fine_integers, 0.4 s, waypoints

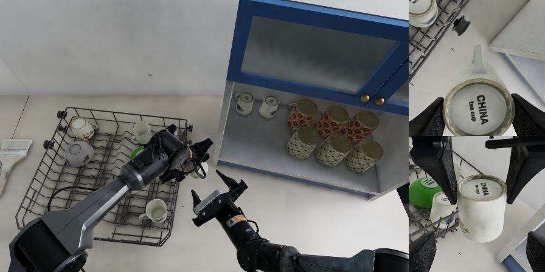R 267 -56 190, 86 39 -32, 49 -80 34, 81. L 324 -19 200, 27 -24 -93, 49 -80 35, 58. Camera 11 -2 871, 52 -7 -85, -6 -100 4
26720,-5624,19026,-23315,-9780,-18048,8140,32397,-1863,20001,26977,7927,2776,5788

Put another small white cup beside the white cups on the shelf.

32960,-2929,16498,-22896,-9907,-18425,8214,32303,-1892,20073,26944,7935,2740,4054
